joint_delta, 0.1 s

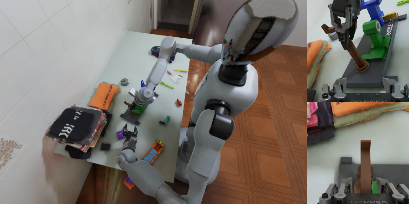R joints 16 83 -77 91 144 10 75, 515 67 115, 50 -5 -87, -11 -99 -1, 41. L joints 69 -26 -4 -94 -19 -20 37, 451 188 100, 41 -80 -43, -88 -22 -42, 61. Camera 134 540 1041, 21 -53 -82, -93 -38 0

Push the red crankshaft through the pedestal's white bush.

R506499505512504505512501 L487510502487511531517501
